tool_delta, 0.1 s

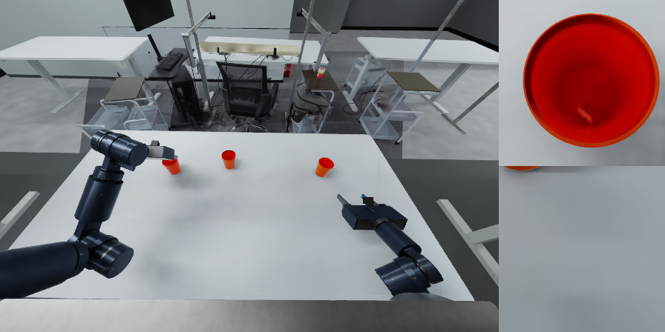R 414 609 322, 0 50 86, 100 0 0, 92. L -368 565 495, 2 83 56, 100 0 -5, 86. Base. Head 0 52. Camera 675, 0 78 62, 100 -1 0

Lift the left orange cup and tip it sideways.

R500500500500500500499 L498505516500501500499 B500500500 E500499
